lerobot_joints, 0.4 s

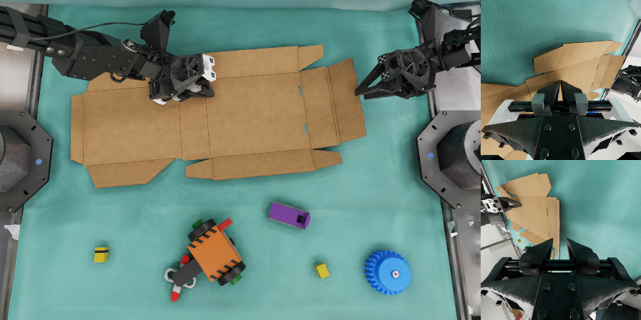R joints -63 -15 68 66 41 -32, 133 -262 72, -5 64 -77, 8 -76 -64, 30. L joints 27 18 40 -106 13 34, 157 63 14, 6 -62 -79, 8 -78 62, 0. Camera -140 10 680, 21 -2 -98, -1 -100 2
{"right_j1.pos": -63.1, "right_j2.pos": -15.3, "right_j3.pos": 68.0, "right_j4.pos": 66.3, "right_j5.pos": 40.7, "right_j6.pos": -32.1, "right_grip.pos": 46, "left_j1.pos": 27.2, "left_j2.pos": 18.0, "left_j3.pos": 39.6, "left_j4.pos": -106.2, "left_j5.pos": 13.5, "left_j6.pos": 33.8, "left_grip.pos": 0}

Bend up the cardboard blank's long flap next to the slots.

{"right_j1.pos": -56.5, "right_j2.pos": -7.7, "right_j3.pos": 68.1, "right_j4.pos": 80.3, "right_j5.pos": 35.2, "right_j6.pos": -41.3, "right_grip.pos": 45, "left_j1.pos": 27.1, "left_j2.pos": 18.6, "left_j3.pos": 39.6, "left_j4.pos": -104.9, "left_j5.pos": 13.3, "left_j6.pos": 32.6, "left_grip.pos": 0}
